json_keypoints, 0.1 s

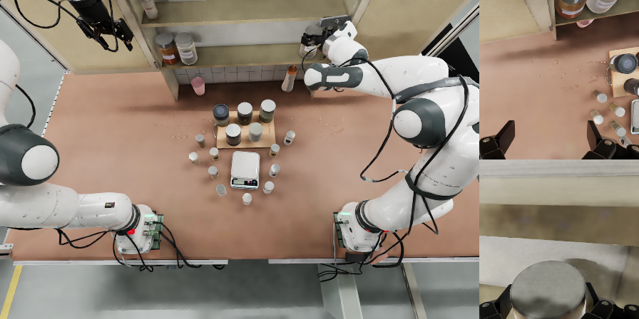R 786 -313 376, 90 21 -38, 22 -98 -1, 79. L 523 439 533, 2 -3 -100, -15 -99 2, 85. Camera -92 24 1048, 36 1 -93, -1 -100 -1
{"right": {"points": [678.0, -337.7, 421.2, 775.5, -264.5, 376.5, 797.1, -361.4, 375.1]}, "left": {"points": [520.8, 442.4, 652.6, 515.2, 387.3, 534.0, 531.2, 490.8, 531.4]}}

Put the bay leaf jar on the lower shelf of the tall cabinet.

{"right": {"points": [679.4, -333.0, 412.0, 780.0, -272.0, 367.4, 796.4, -345.6, 367.4]}}
